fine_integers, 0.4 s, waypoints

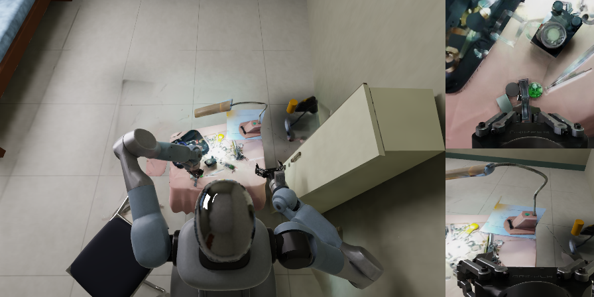R 437 -231 228, 83 7 -55, 11 -99 5, 104. L 442 139 18, 0 0 -100, -37 -93 0, 13. Camera -95 11 1386, 47 -2 -88, -2 -100 1
43696,-23104,22807,-27435,-1914,-14893,10360,44173,13934,1835,30826,-5889,82,1268

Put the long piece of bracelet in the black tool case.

43696,-23104,22807,-27435,-1914,-14893,10360,44297,14100,3091,30825,-5942,110,0
